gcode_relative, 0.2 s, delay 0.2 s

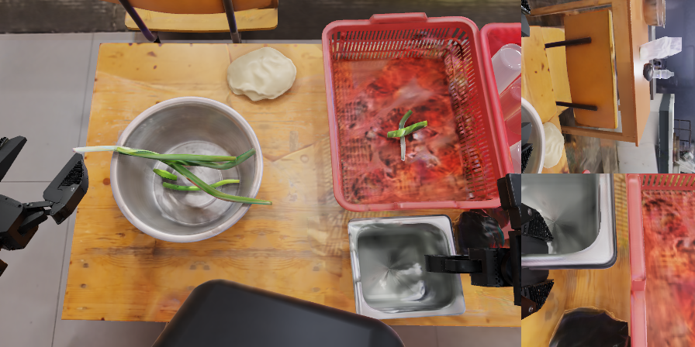R 220 -287 78, 14 27 -95, 5 -96 -27, 12. L 371 323 262, 92 -28 -28, -29 -96 2, 82. Camera 142 6 852, 29 2 -96, 1 -100 -2

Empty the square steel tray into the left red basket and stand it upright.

T1 G91 G1 X-1.0 Y-0.2 Z-5.3 A0.2 B0.1 C-0.3 S0.0
